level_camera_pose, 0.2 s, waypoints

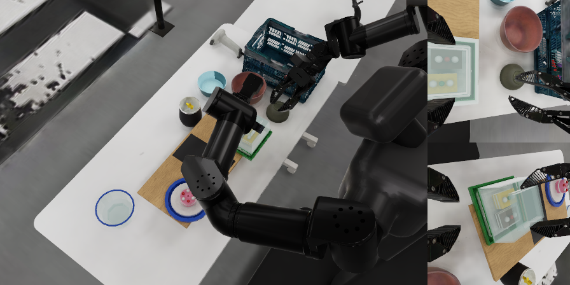R 229 1177 850, -58 71 -40, -57 0 82, 34. L 115 1148 757, 29 87 41, 81 0 -58, 76. Camera 1332, 0 86 51, 100 0 0
R557794463442571460443500582034 L529787439529587541581500442076

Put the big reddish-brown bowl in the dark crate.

L529790439529587540581500442035
